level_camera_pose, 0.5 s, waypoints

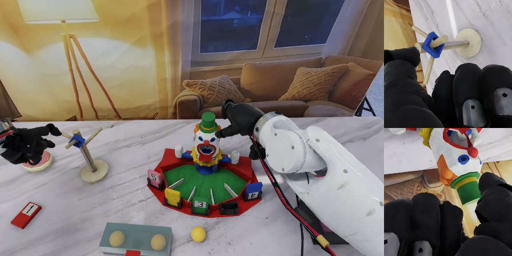R 86 459 480, -59 78 22, -32 3 -95, 52, tips -68 -99 192, -56 -165 206, -50 -116 104, -25 -109 113, -14 -106 107. L -377 478 452, 58 46 67, -63 77 2, 40, tips -27 111 211, -13 153 212, -23 116 122, -2 109 119, 11 106 111. Camera 695, -1 69 72, 100 1 0
R521615370441578522468503405052t500500500i500500500m500500500r500500500l500500500 L406620363558546567437577502040t500500500i500500500m500500500r500500500l500500500

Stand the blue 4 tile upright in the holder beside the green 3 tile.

R546647351452587490520499402056i501501500 L406620363558546567437577502043
